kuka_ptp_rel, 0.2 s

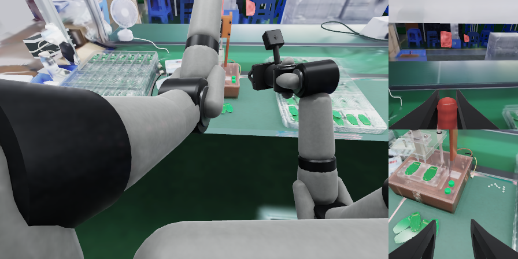R joints -2 2 -6 -141 -7 80 -15, 593 -127 166, 86 21 -47, 24 -97 0, 37. L joints -47 -30 7 -74 -11 39 3, 789 -8 395, 99 -14 -9, -14 -99 1, 18. Torso joints 560. Base. Camera 63 60 484, 69 1 -72, -1 -100 -3

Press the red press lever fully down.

L: PTP_REL {A1 3.76, A2 0.61, A3 -3.58, A4 -7.84, A5 0.34, A6 5.68, A7 -0.02}
L: GRIP(14.3)
